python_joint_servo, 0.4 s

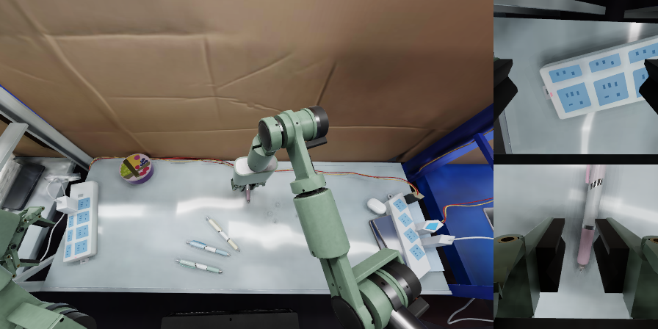R joints 158 -107 -74 -49 -10 103 9, 576 -59 49, 13 9 -99, 18 -98 -7, 20. L joints 33 107 -121 -102 42 142 -63, 414 452 87, 1 0 -100, 100 1 1, 75. Camera 332 -40 654, 47 -3 -88, -2 -100 2
right.servo_j([2.749, -1.876, -1.285, -0.858, -0.175, 1.794, 0.153])
right.gripper.move(0.020)
left.servo_j([0.583, 1.875, -2.114, -1.778, 0.735, 2.478, -1.096])
left.gripper.move(0.075)

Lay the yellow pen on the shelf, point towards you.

right.servo_j([2.637, -1.922, -1.444, -1.054, -0.082, 1.863, -0.020])
right.gripper.move(0.022)
